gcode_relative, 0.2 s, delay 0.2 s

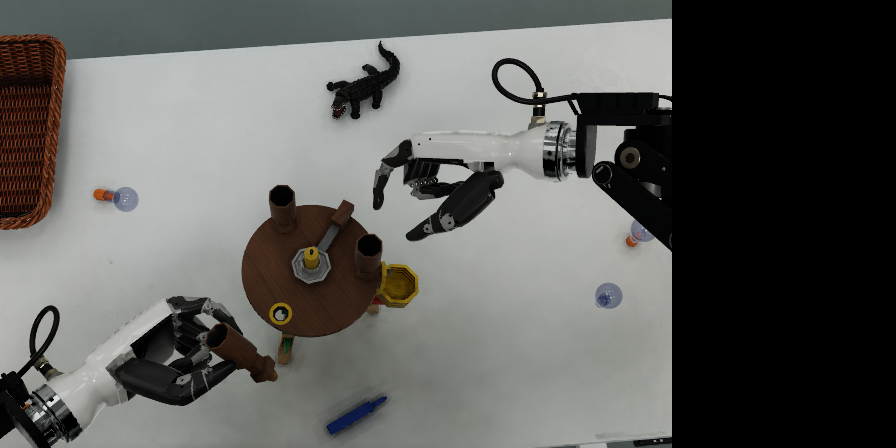R 380 -74 236, -61 78 -13, 79 61 -4, 38, tips -66 115 168, -74 176 184, -68 118 134, -87 121 123, -107 124 112. L 264 91 246, -11 -96 25, 92 -19 -34, 24, tips 29 114 189, 31 175 200, 38 127 148, 59 132 142, 80 136 135. Camera 102 10 931, 37 -3 -93, -9 -100 0

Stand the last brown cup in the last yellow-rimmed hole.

T1 G91 G1 X0.0 Y0.0 Z0.0 A0.0 B0.0 C0.0 S43.4
T1 M100 (index) 0.1 0.9 -0.1
T2 G91 G1 X8.2 Y-3.7 Z-6.4 A12.4 B-7.4 C0.0 S0.0
